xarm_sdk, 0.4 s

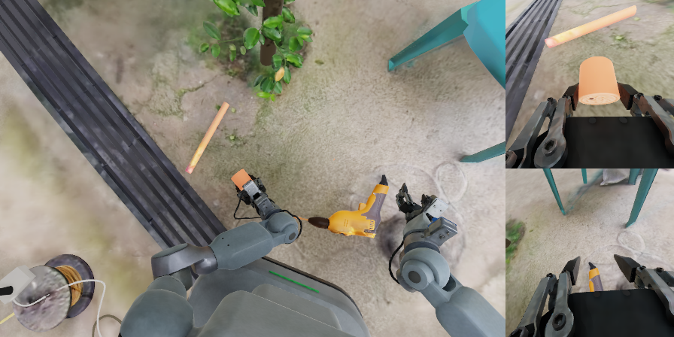R 419 -247 235, 65 -2 -76, -19 -97 -14, 66. L 274 286 29, 33 69 -64, 85 -51 -12, 60. Camera 281 95 1189, 4 14 -99, 34 -93 -12
right.set_servo_cartesian([418.7, -246.8, 235.0, -169.6, -39.7, -17.8])
right.set_gripper_position(550)
left.set_servo_cartesian([273.6, 286.2, 29.3, -169.3, -49.2, 50.8])
left.set_gripper_position(504)

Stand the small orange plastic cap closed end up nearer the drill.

right.set_servo_cartesian([418.8, -246.8, 235.0, -169.6, -39.7, -17.7])
right.set_gripper_position(552)
left.set_servo_cartesian([271.7, 282.4, 36.7, -171.3, -46.7, 52.3])
left.set_gripper_position(160)
